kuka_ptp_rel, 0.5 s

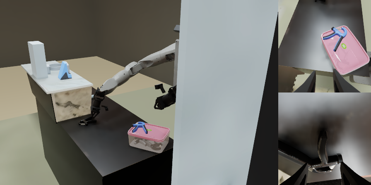R joints -51 -49 66 69 64 40 48, 711 -403 65, 31 -10 -95, 32 95 0, 49. L joints 79 75 -83 -96 51 17 63, 581 299 376, 13 -75 -64, -99 -17 0, 26. Torso joints -128. Base. Head 0 55. Camera 1363 1347 937, -50 -80 -34, -85 53 0

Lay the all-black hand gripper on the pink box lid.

R: PTP_REL {A1 -0.08, A2 1.92, A3 2.66, A4 -4.40, A5 2.09, A6 -2.42, A7 -3.78}
R: GRIP(50.1)
L: GRIP(26.1)
